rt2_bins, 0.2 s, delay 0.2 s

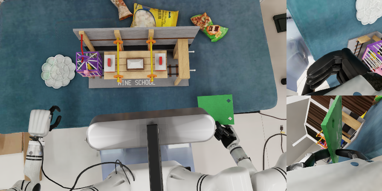R 204 -336 60, 78 57 26, 49 -29 -82, 5, tips 3 104 110, -12 113 143, -18 70 92, -34 75 80, -51 77 69. L 299 355 142, 30 -51 -81, 91 -9 40, 17, tips -2 100 114, 16 118 144, 20 69 88, 37 74 78, 53 78 69. Camera 193 3 1127, 15 -1 -99, -10 -100 0

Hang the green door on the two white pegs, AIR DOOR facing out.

0 141 133 135 104 119 121 255 128 128 128 128 128 128 128 128 128 128 128 128 128 128 128 128 128 128 128 128 128 200 128 128 128 128 128 128 128 128 128 128 128 128 128 128 128
